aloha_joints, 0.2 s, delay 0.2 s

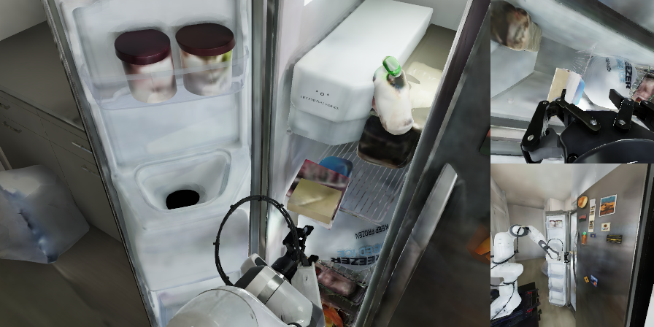R joints 60 8 -48 -133 -154 139 56, 672 92 47, 99 -9 -13, -15 -34 -93, 88. Camera 41 -87 905, 63 38 -68, 51 -86 0
[1.047, 0.131, -0.839, -2.324, -2.693, 2.424, 0.969, 1.00]

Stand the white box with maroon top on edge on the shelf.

[1.255, 0.169, -1.026, -2.317, -2.735, 2.341, 1.326, 1.00]
